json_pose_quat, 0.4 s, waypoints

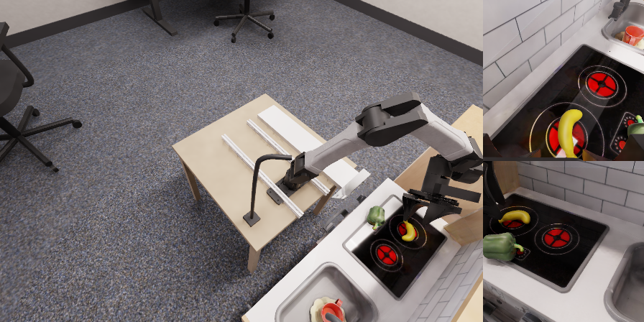R 345 167 29, 45 -66 -60, -81 -58 3, 51. Camera 222 -416 743, -44 35 -83, 62 78 0
{"arm": {"position": [0.345, 0.167, 0.029], "rotation": [0.213, 0.800, -0.403, 0.390], "gripper": 0.051}}

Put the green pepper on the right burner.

{"arm": {"position": [0.302, 0.140, 0.084], "rotation": [0.150, 0.800, -0.474, 0.337], "gripper": 0.070}}
